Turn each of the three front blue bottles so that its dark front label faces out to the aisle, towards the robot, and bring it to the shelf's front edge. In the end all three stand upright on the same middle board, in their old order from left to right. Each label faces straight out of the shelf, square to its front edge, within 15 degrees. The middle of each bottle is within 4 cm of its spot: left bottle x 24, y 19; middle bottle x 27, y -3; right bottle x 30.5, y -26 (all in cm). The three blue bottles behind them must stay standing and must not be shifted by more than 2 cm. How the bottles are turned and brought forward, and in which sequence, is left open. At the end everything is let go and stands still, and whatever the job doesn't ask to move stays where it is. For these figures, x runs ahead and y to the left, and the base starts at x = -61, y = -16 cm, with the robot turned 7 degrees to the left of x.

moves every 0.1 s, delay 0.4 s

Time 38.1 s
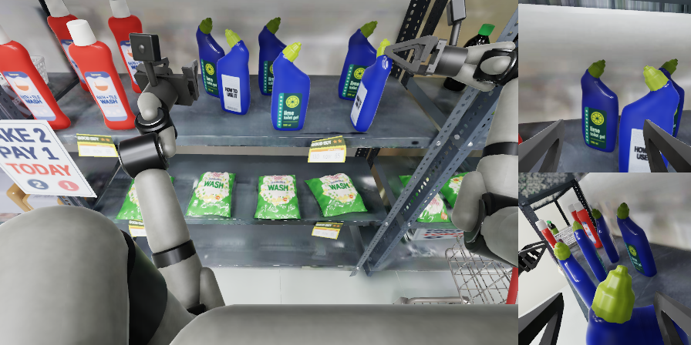C546 R565554396411502546543539582074e578574295 L454557389519482596598499480065e472606269

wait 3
R494502504500500501483
R487504509500500501483
R488503507500499500460
R492502504499499500460e502497500
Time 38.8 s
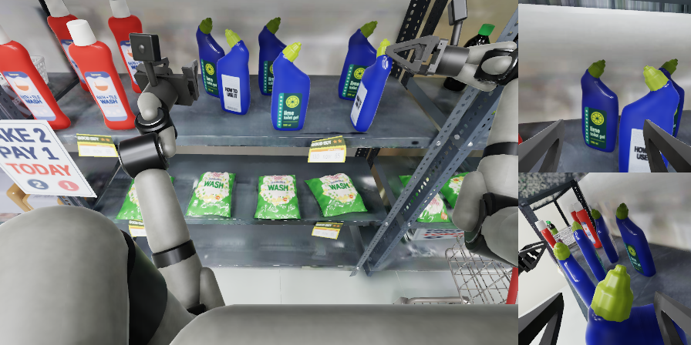C546 R566554396411502546543539582074e578574295 L454557389519482596598499480065e472606269

R496500502500499500460e504498499
R498501501500499500465
R498501501500500500465
R497501501500500499466
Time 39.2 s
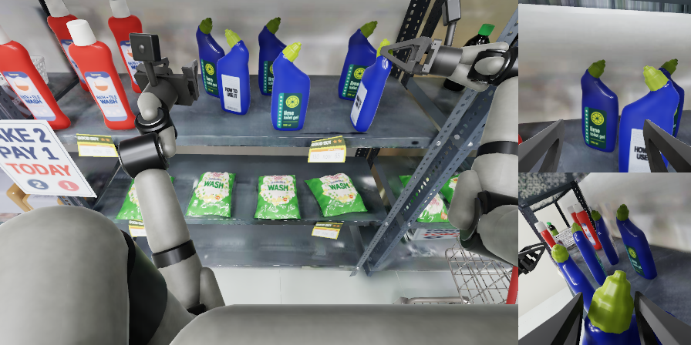C546 R563554397411501546543539582036e577574295 L454557389519482596598499480065e472606269

R497492500500501500490
R498484501500502500490
R499486501500509500490
R497488500501514500490
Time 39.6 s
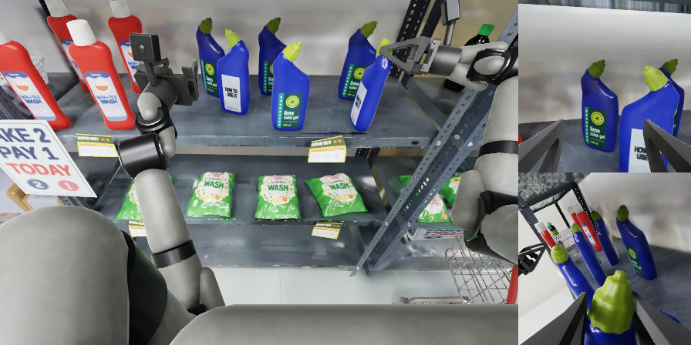C546 R564554397411501546542539582035e578574295 L454557389519482596598499480065e472606269

R497491498502517502490e479525493
R498496499501518502490e474524493
R499495498501518502490
R499492498501519502490
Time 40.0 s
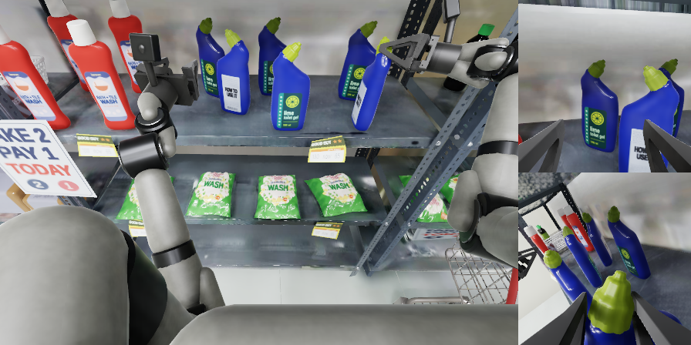C546 R564553398416503554551541576035e576576295 L454557389519482596598499480065e472606269

R499492498502519502490
R500492497502519502490
R499492497502519501490
R496492498502519501490
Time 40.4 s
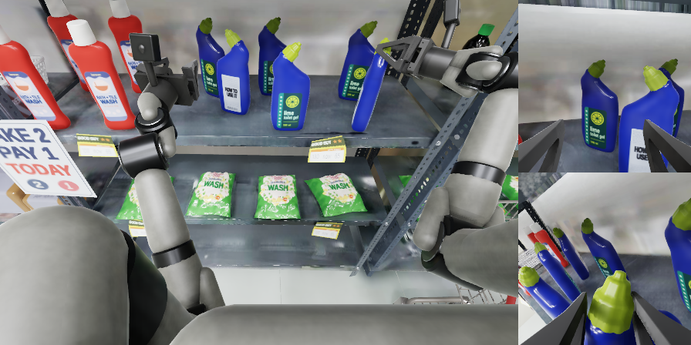C546 R563554398433504574569542559035e565586292 L454557389519482596598499480065e472606269

R498492498503519501490
R500492497503519500490
R502492497503519500490
R503492497503520501490
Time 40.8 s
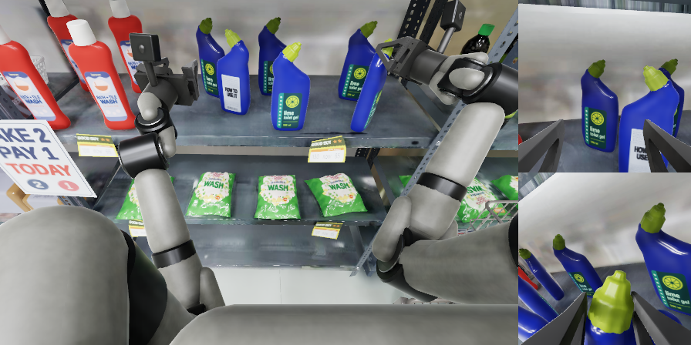C546 R564554398457504590583542537035e550591290 L454557389519482596598499480065e472606269

R503492497503520501490
R504492496502520501490e483502492
R505492496502520501490e489502493
R504493497502519500490
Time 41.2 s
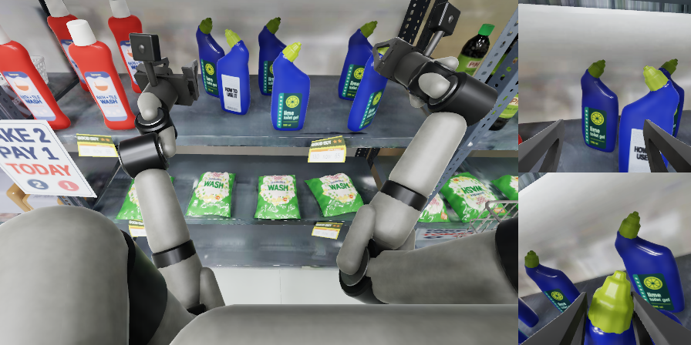C546 R564554398484504599590541513035e537593287 L454557389519482596598499480065e472606269

R501494499502518500490
R502493499503519501490
R502494499503518501490
R501496499502516501490
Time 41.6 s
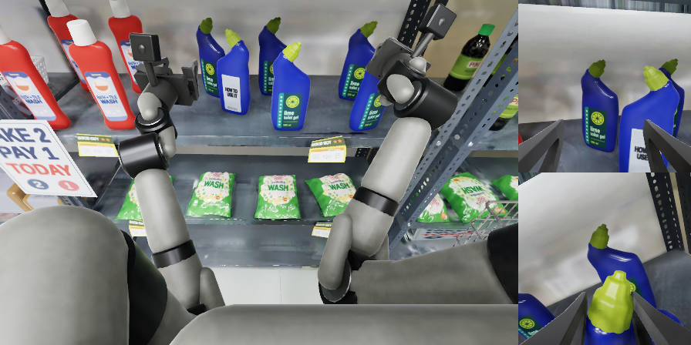C546 R566554397514504599590541486035e529593284 L454557389519482596598499480065e472606269

R501499499502510500490
R501501499501505500490
R501503499e492497499
Re492496499
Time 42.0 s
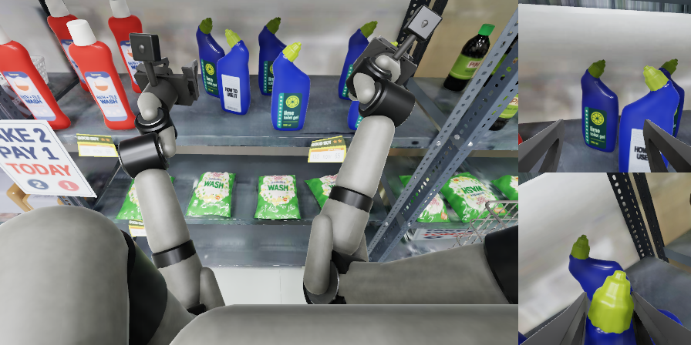C546 R566554397541502591583541462035e523592283 L454557389519482596598499480065e472606269

hold
hold
hold
hold
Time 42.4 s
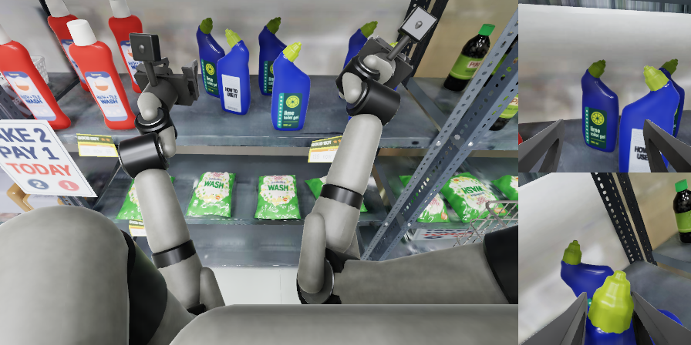C546 R566554396545501589581541458035e521591283 L454557389519482596598499480065e472606269

R500499500501500500524 L512498506499498494500
R500499500501500500524 L525497512498497488500
R497497495500500500529 L533494515498498485500
R495497489499500500512 L528497515498497485500
R494499484499501500505 L528497514498497485500
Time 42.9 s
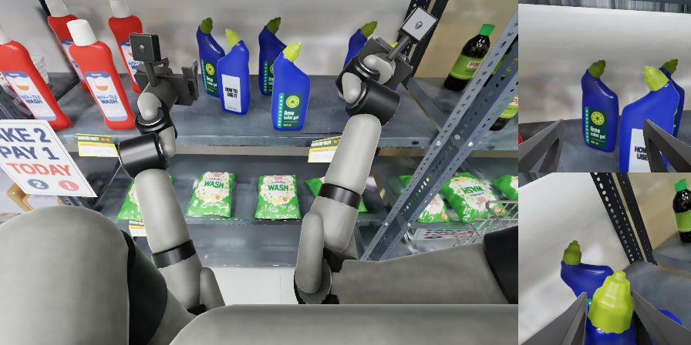C546 R566554396545501589581541458036e520590283 L455557389518482597598498481065e474606269

R496504483 L526497513499497486500
R497508487 L516498509499498490500
R502508489499498498500 L513498507499498493500
R503506490499495497500 L511498506500498493500
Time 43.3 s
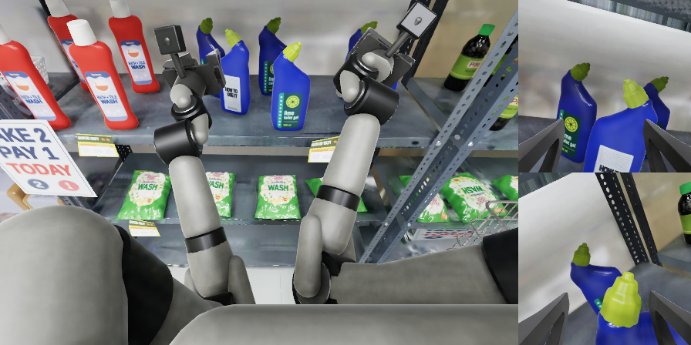C546 R564551394544499590581543461065e520591282 L467555395512481597596478484065e483603273

R501506491499494496500 L514498506500499494500e503497503
R500505493499495496500 L509500505500498495500e499498503
R499504495500495497500e500505492 L509500505500499496500
R500504495500496498500e498504493 L509496504500500496500
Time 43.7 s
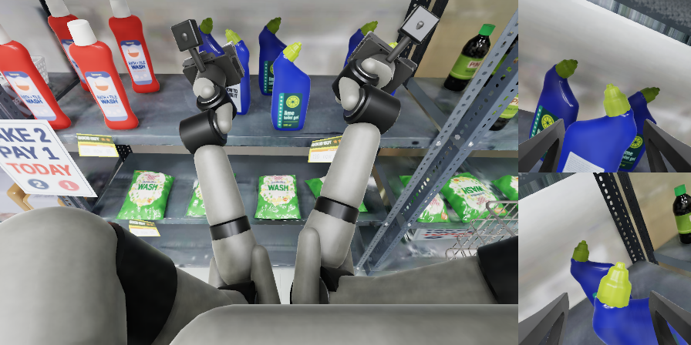C546 R563552389543499590582541461065e519594278 L475553399507481598593465487065e490600275

R502505496 L504496502
R504504497499496497500 L502496500e495501501
R505504497500491494500 Le492502500
R509505496500491492500
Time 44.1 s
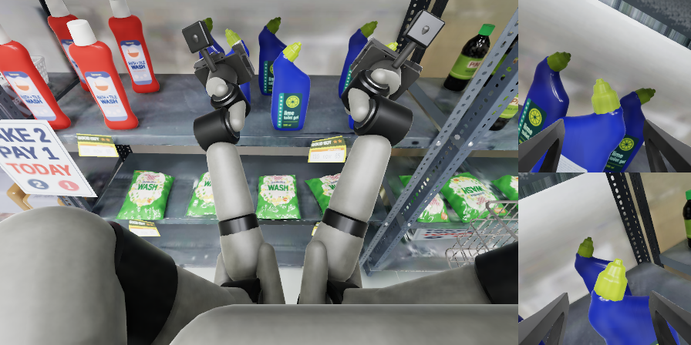C546 R563552387536496593587537468065e521597275 L479555401503482598590459489065e491599276

R505504497500494495500
R502503499
R502502499
R502502499
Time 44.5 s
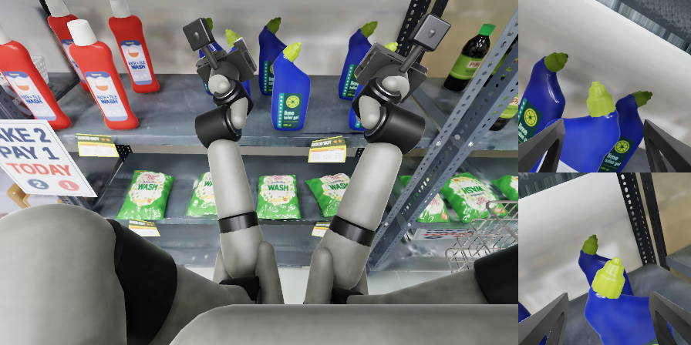C546 R564553386528494596592532475065e523599273 L479553401503482598589457489065e491599277

R502502500
R502502500
R502502500
hold
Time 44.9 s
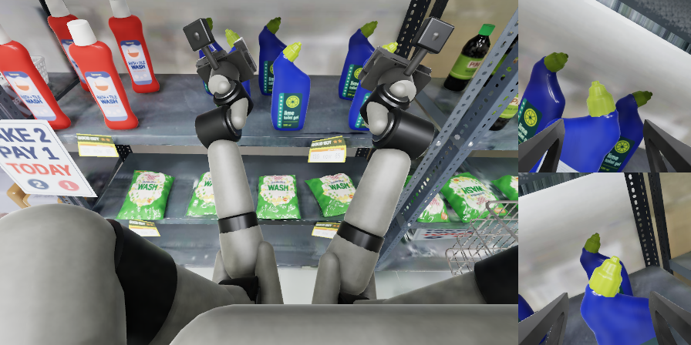C546 R564553385524493597593529479065e525600272 L479553401503482598590457489065e490599277

hold
hold
L501500510
L502500519
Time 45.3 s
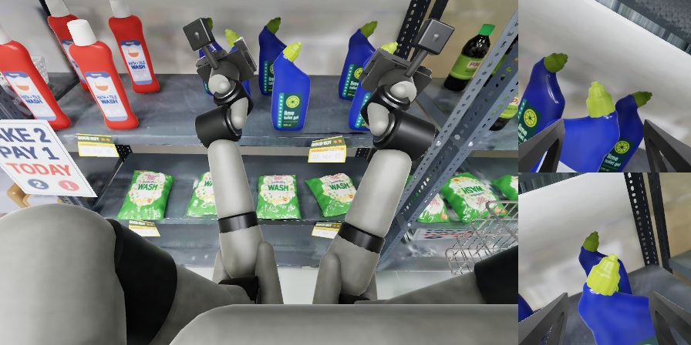C546 R565554385524493597593529479065e526600272 L479553401503481598590457489065e490599277

L502498525
L502494525
L503494516e494492513
L501496513e492493510
L499500515
L500502514
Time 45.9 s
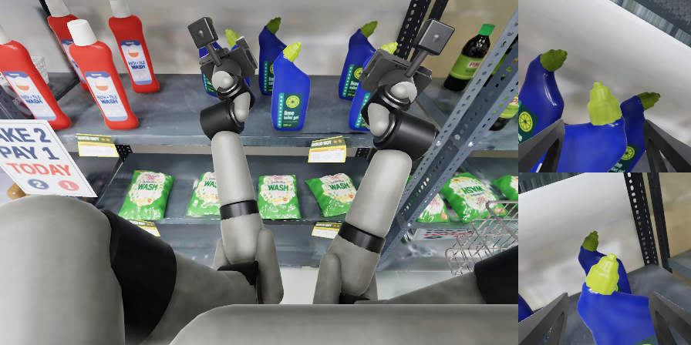C546 R565554385524494597593529479065e526600272 L480555409502482598590457490065e490596282

L501499510
L501498508
L501499505501501500460e495498504
L500498502501500500460e495500501
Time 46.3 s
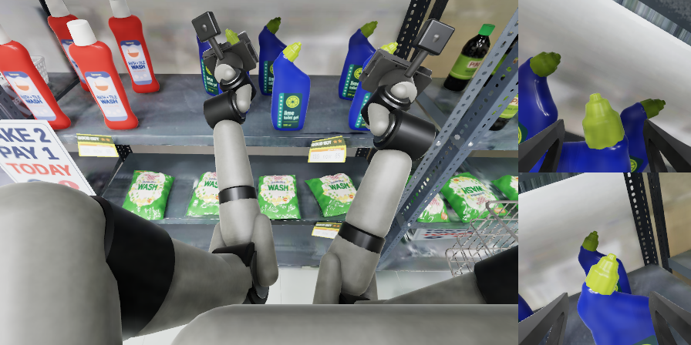C546 R565554385524494597593529479065e526600272 L480555416502482598590457490065e488592287

L500499500501500501460
L500501500500500500462
L500501500500500500463
L500501500500500500464
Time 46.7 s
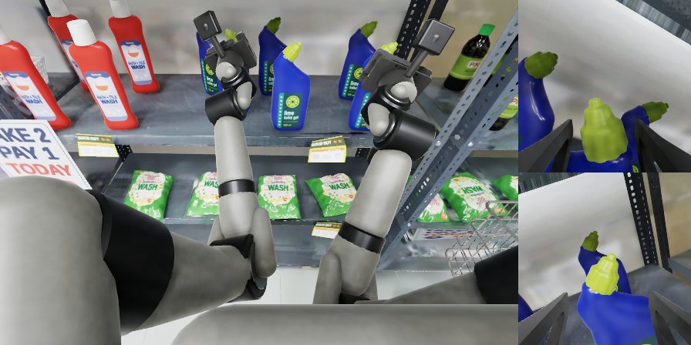C546 R565554385524494597593529479065e526600272 L481554418503481598589457489044e488590289

hold
L500492500
L500484499
L501487500
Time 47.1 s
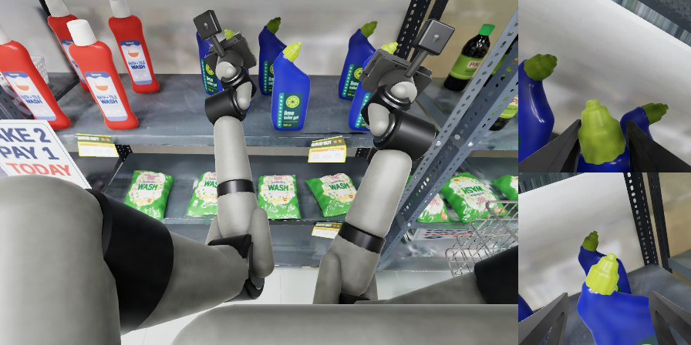C546 R565554385524494597593529479065e526600272 L481554418503481598590457489036e487590289

L500489499
L500490499
L499490499
L499490499
L500489499
L500490499
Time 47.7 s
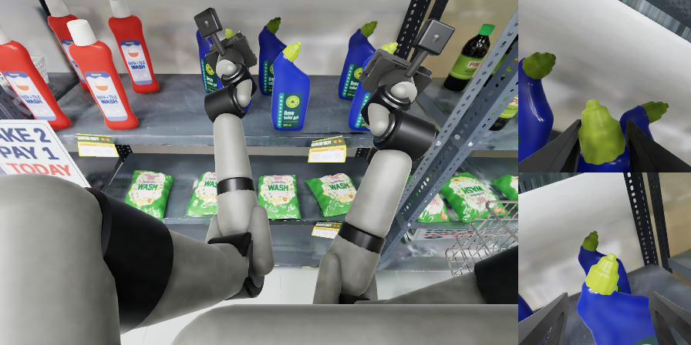C546 R565554385524494597593529479065e526600272 L481554418503483598590457490036e487590289

L500491499
L501492499
L501494500
L502496500
L502498500
hold
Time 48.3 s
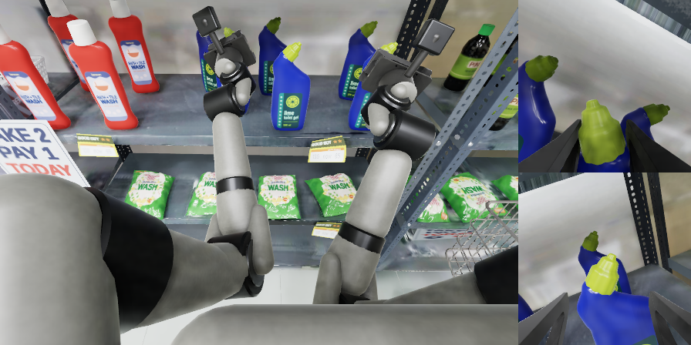C546 R565554385524494597593529479065e526600272 L480553418502483598590457490036e487590289

hold
R504501499501493496500 L501499498
R508502498502487491500 L501499497
R512503497502485489500 L499501495500506501490
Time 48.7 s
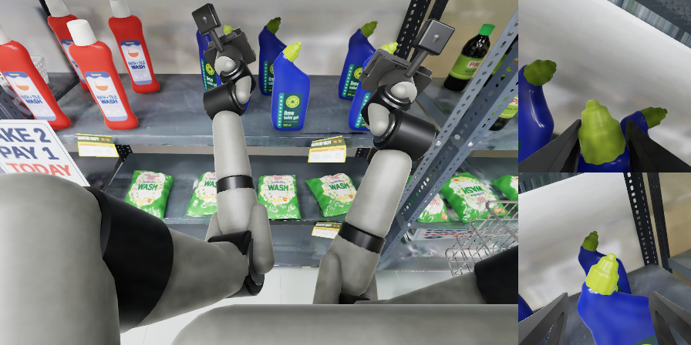C546 R565554385524494597593529479065e527601272 L480552418502482598590457490036e487590290

R507500499503484489500 L499505493499511501490
R509499499504484489500 L494507491499514501490
R508499500504484490500 L490509490498516501490
R509499501503484490500 L490507488499518501490
R508502502503483490500e536501501 L490503488500518501490
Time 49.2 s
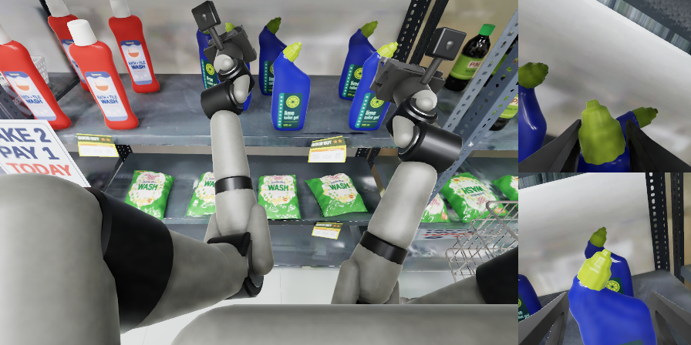C546 R569556385505490599598519497065e534604270 L482550416509481598589457483036e486590289

R506501502502491493500e526501500 L489499487500518501490
R501501502500497497500 L488499486500518501490
R496498502 L486499486500518501490
R497499502 L483501487499518501490
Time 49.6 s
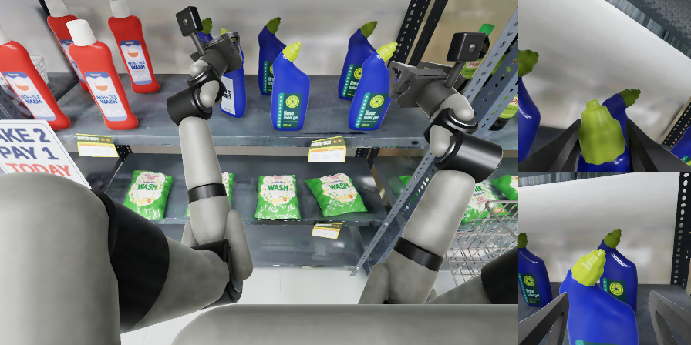C546 R573556384480486597598504521065e544606270 L479553412532482593582457463036e478593288

R498501502 L483503488499518501490
R498501502 L481502488499518500490
R498501502 L481501489499518500490
R498499501 L481500490500517501490
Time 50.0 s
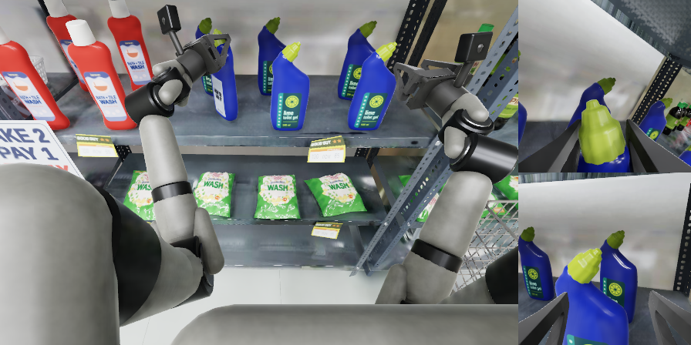C546 R575556384475486596597500525065e550606270 L474552406559481578567457439036e465591289

R498499501 L486499493500510501490
L485499495500509500490
L487499494500512499490
L486498495500510500490
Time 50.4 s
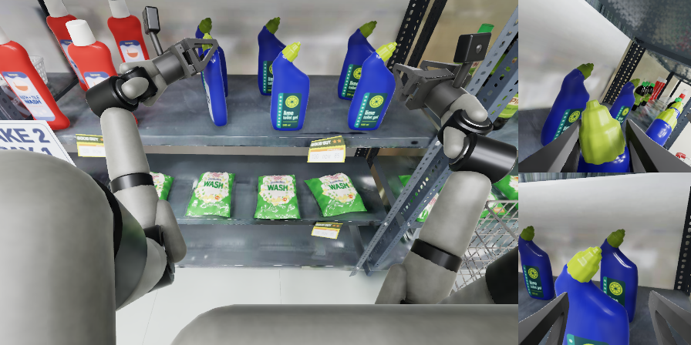C546 R575557384475487596597500526065e550606270 L470553402576481562551457425036e454587290

Re506501497 L487499496500508500490
Re507501497 L490499496500510500490
L491501497500509500490
L491502499500504500490
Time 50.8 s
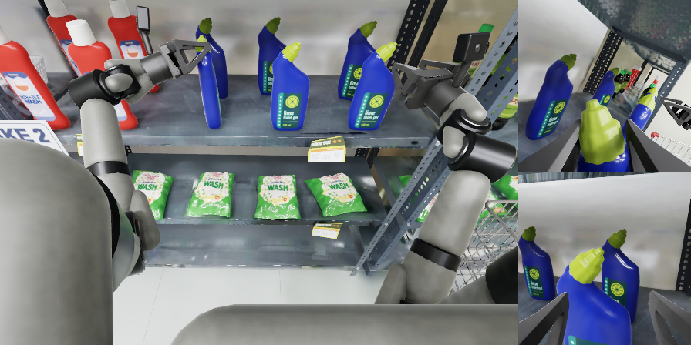C546 R574556384474486596597500526065e550606270 L467553399585481549537457418036e445581292

L490504500
L493505500
L494504500e493497498
L494505500e493497498
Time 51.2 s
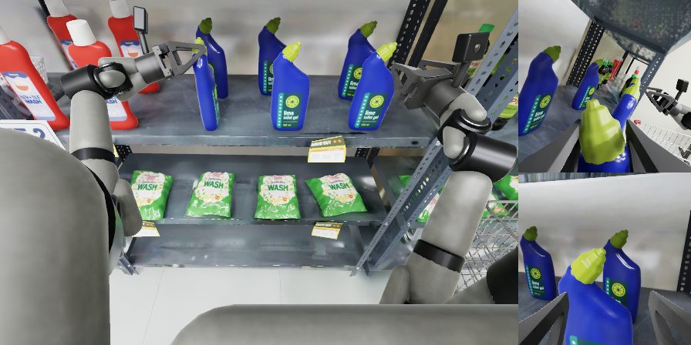C546 R574556384473486595596500527065e551606269 L465554398591481536526458413036e441574294

L492504501
L491504501
L492504501
L492504501
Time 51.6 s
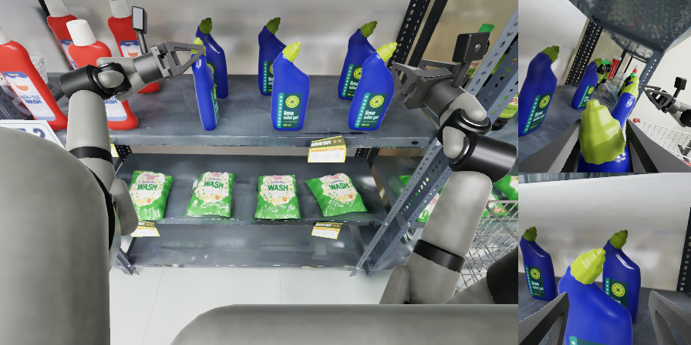C546 R574556384474486596596500526065e551606269 L465554397592480535525459412036e440573294

L495504501
L497503500
L498503500
L498503500
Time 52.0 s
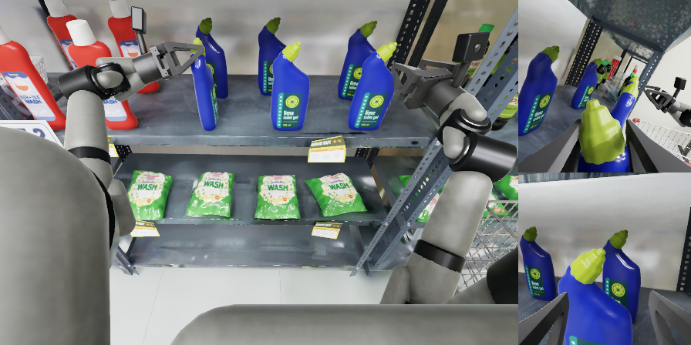C546 R574556384474486595596500527065e551606269 L464554397591480535525459412036e439573294

L499502500
hold
hold
L500501501499501500522
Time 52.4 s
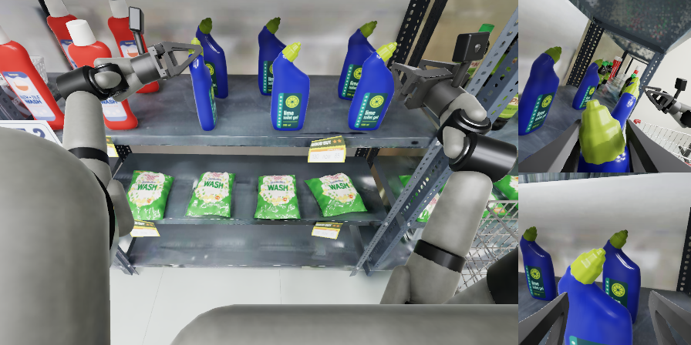C546 R574556384474486595596500527065e551606269 L463554397591480536525458413036e439573294

L500501500500501500522
L501501500500501501520
L503500499
L502500499
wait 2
L494498498500495500517
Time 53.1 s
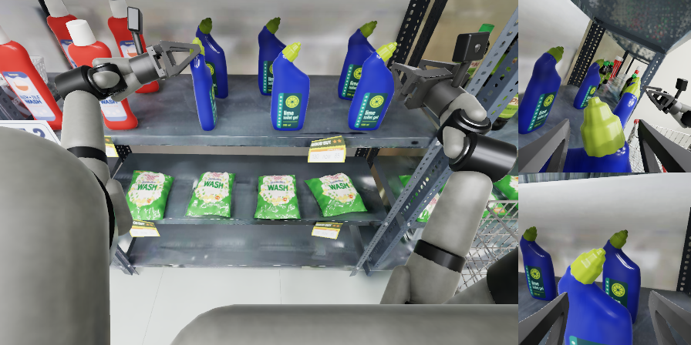C546 R574556384474486595596500527065e551606269 L463554397591480536526458413056e438573294

L486494495500490500517
L485496494501484499510
L492503495502482500500
L499507495502482500500
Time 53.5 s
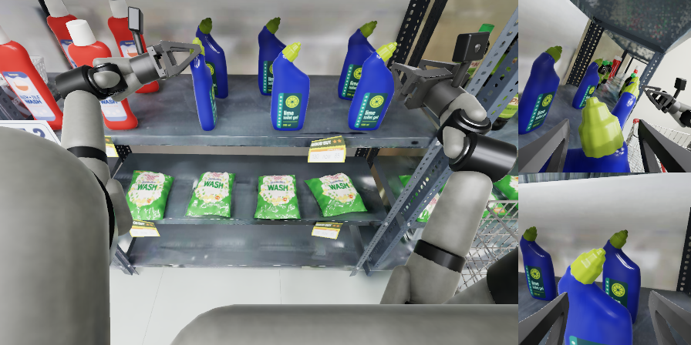C546 R574556384474486596596500527065e551606269 L463553397591481537527459413063e439575292

L500506495502482500500
L500504496503481500500
L500505498503481501500
L500504498503481502500
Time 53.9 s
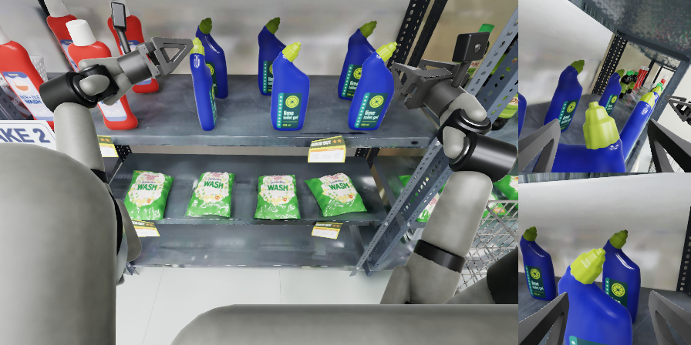C546 R574556384474486595596500527065e551606269 L458551395581481556547463420072e441584287

L501503498503481503500
L503502498504481504500
L501503498504481504500
L500503498503481504500
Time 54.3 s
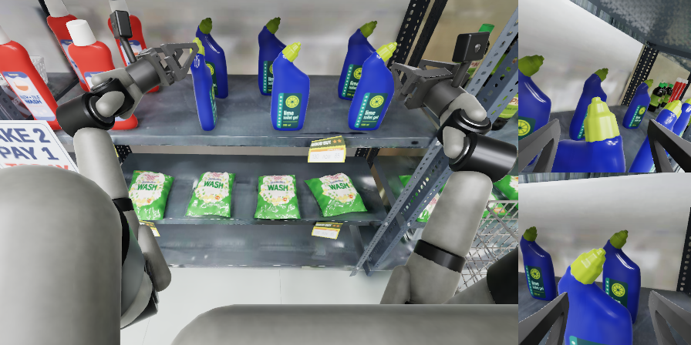C546 R574556384474486595596500527065e551606269 L458552394564480574567468434072e451595281

L500503498503481505500
L500502498503482506500
L499502498503482507500
L499502498502481507500
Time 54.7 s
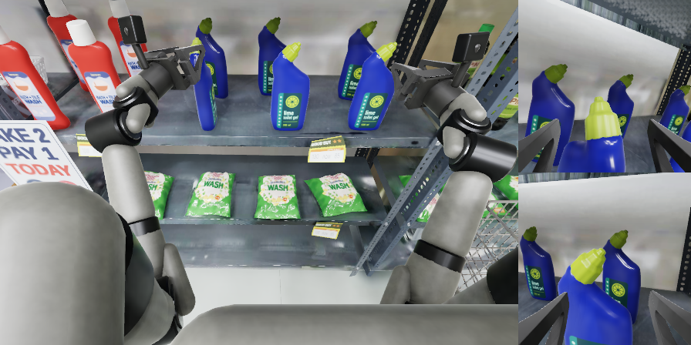C546 R574556384474486595596500527065e551606269 L459553394543480588585477453072e459601276

L500501498502482507500
L500500498502483508500e499501496
L499500498501482508500e498500498
L500501499500482509500
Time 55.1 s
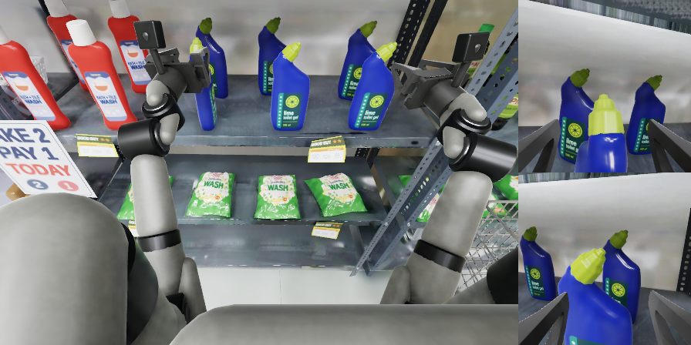C546 R574556384474486595596500527065e551606269 L460553394522480596596488476072e463604272

L500500500500482509500
L500498501500483509500
L500498501500483509500e521497507
L499499502499482508500e528496509
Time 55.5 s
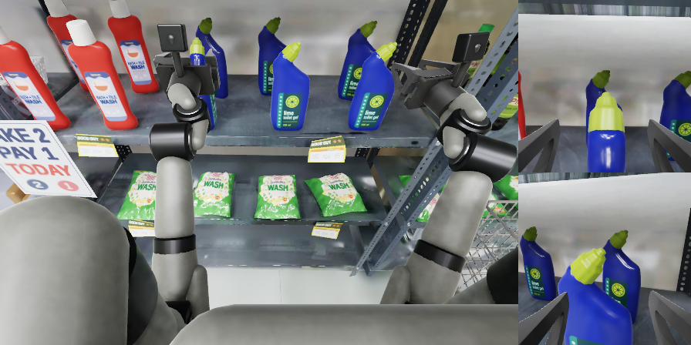C546 R574556384474486595596500527065e551606269 L461554393499480598600500501072e464605271

L501500503498482505500
L500502504497482506500
L498498504498482506500e533490513
L500497502499489503500e531494507
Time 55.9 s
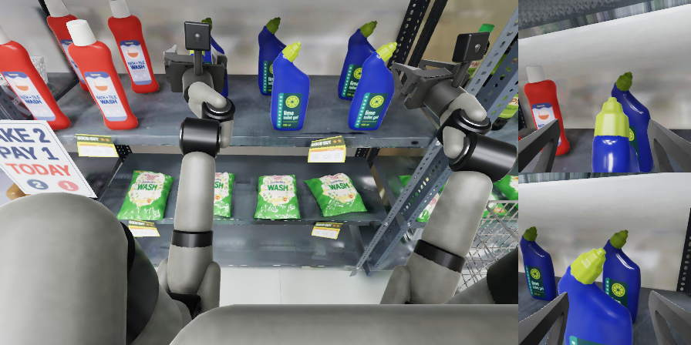C546 R574556384474486595596500527065e551606269 L461552393475477594594516529072e469603274

L502499501500498498500
L500503500
L498503500
L498502500
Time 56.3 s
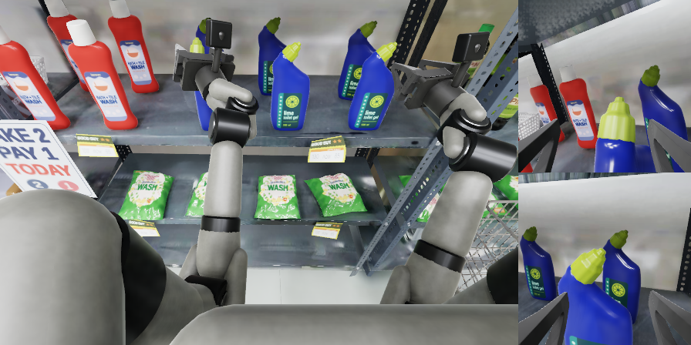C546 R574556384474486596596500527065e551606269 L461552395456477587584525549072e477601278

L498502500
hold
hold
hold
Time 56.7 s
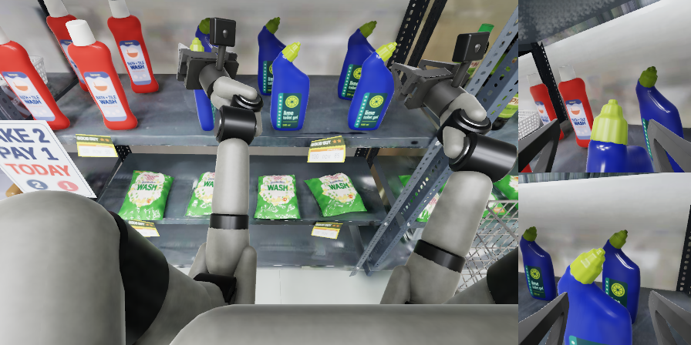C546 R574556384474486595596500527065e551606269 L462552395457477587584525548072e480600278

hold
L498503509499499501483
L496506518499499501483
L497503513499500501460e510494507
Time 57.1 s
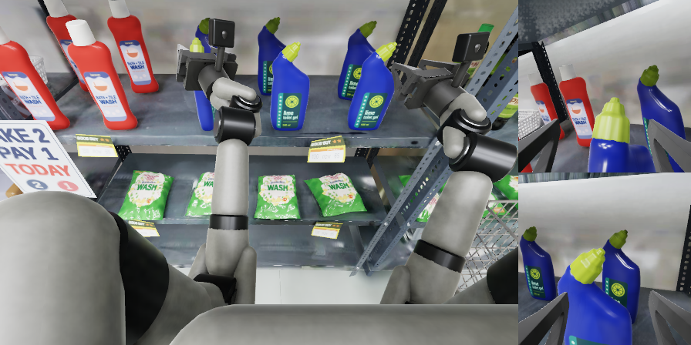C546 R574556384474486595596500527065e551606269 L461552394457477587584525548072e480600278

L501495503501500500460e510497502
L501494499501500500460
L500496499501499500463
L500496499501499500464
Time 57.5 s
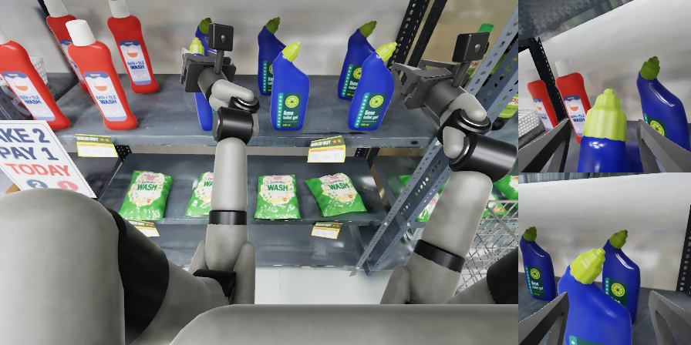C546 R574556384474486595596500527065e551606269 L460556399456479587583527548048e480599280

L500496499501499500464
L500489499501501501490
L500481499501502501490
L500482499501508501490e507500498
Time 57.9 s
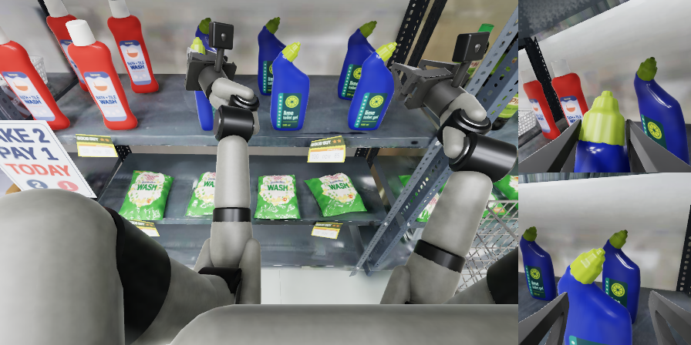C546 R574556384474486595596500527065e551606269 L460556400457479588584526547036e482598280

L501484499502514501490e504504493
L499490497502517500490
L499493497502519501490
L500493497502519502490
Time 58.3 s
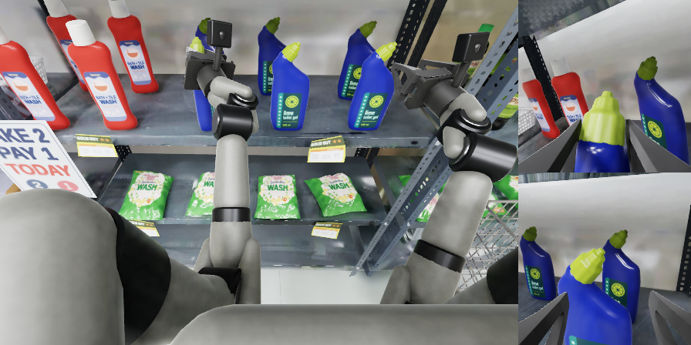C546 R574556384474486595596500527065e551606269 L460555400460481590585527544035e482599280

L500491496503519502490
L501490496503520502490
L501490496503519501490
L501490496502519500490
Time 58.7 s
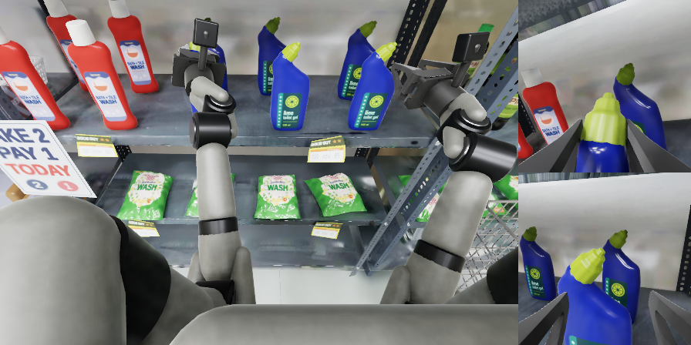C546 R574556384474486595596500527065e551606269 L460555399486481597594528519034e479602276

L501490497502520500490
L501490497502520501490
L501490498503520501490
L501490497502520500490
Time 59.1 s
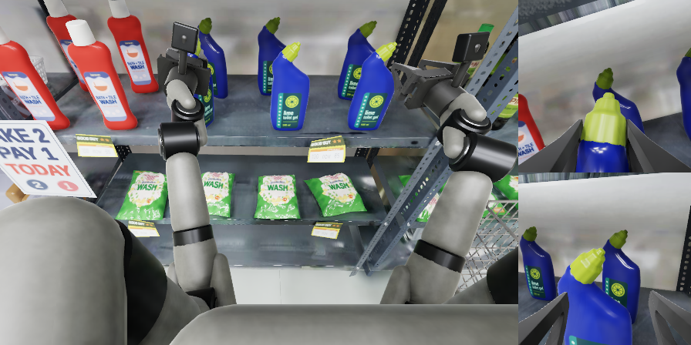C546 R574556384474486595596500527065e551606269 L459555399510480598596527496034e473603274

L501490497502520500490
L501490498502521501490
L500490498502520501490
L499490498502520500490
